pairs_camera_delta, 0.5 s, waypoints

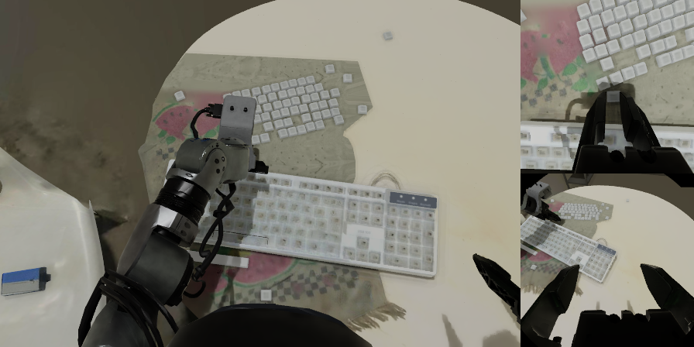R 295 88 514, -29 -45 85, 94 -30 16, 82. L -33 -35 753, 7 -11 99, 99 12 -6, 16. Camera 699, 0 -38 -92

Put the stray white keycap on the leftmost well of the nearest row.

L: position x=+1 y=-12 z=-22 rotation rx=+1.0 ry=+0.1 rz=+0.3 grip=-8
